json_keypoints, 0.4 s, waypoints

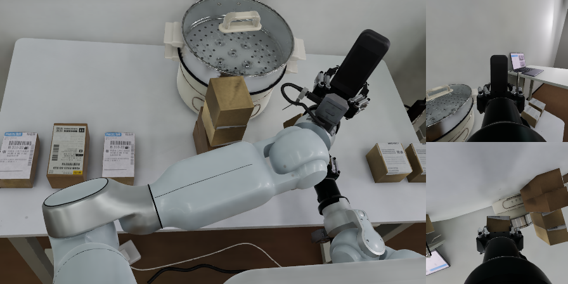R 512 -215 125, 99 9 -5, -7 95 30, 66. L 545 -251 317, 75 -64 -17, -65 -76 1, 62. Camera 8 202 915, 52 -19 -83, -11 -98 16
{"right": {"points": [392.2, -226.1, 130.3, 514.7, -256.2, 111.9, 508.4, -174.0, 137.4]}, "left": {"points": [454.4, -174.6, 337.3, 518.0, -282.5, 317.1, 571.1, -220.0, 316.7]}}

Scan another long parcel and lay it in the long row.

{"right": {"points": [391.8, -265.6, 136.1, 513.9, -263.2, 132.1, 504.9, -220.7, 147.6]}, "left": {"points": [455.5, -176.4, 335.7, 532.1, -268.8, 315.4, 558.9, -237.3, 315.3]}}
